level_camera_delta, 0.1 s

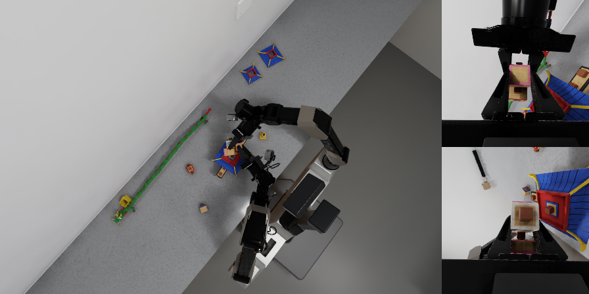R 46 1096 189, -60 47 -65, 46 86 20, 31. L 82 1079 182, -55 4 83, 46 85 26, 31. Camera 1303, 0 99 17, 100 0 0

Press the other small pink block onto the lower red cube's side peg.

R500500499500500500469 L497503497499498501469
